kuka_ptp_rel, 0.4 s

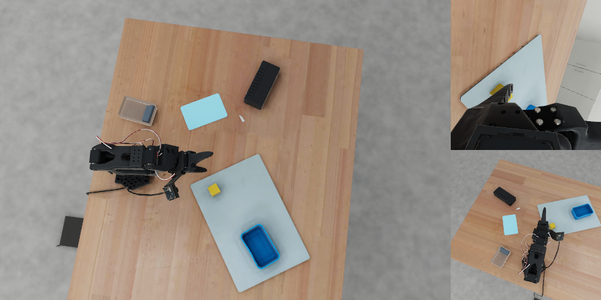R joints -5 -95 86 49 11, 170 15 78, 77 6 -64, 62 19 76, 114. Camera 245 -215 1292, -3 22 -97, 99 13 0

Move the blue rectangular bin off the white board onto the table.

PTP_REL {A1 5.69, A2 20.75, A3 -8.14, A4 -7.62, A5 9.40}
GRIP(74.1)
